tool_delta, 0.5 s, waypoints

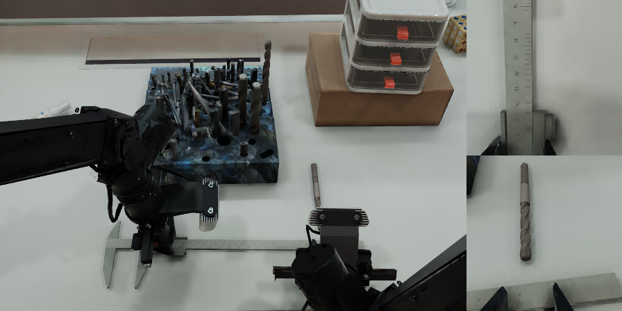R 146 705 436, 4 50 87, 100 1 -5, 32. L -94 704 443, 27 96 -1, 0 -1 -100, 29. Camera 718, 0 75 66, 100 -1 0

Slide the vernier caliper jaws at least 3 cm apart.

R490499500502495497502 L504498500500503500489
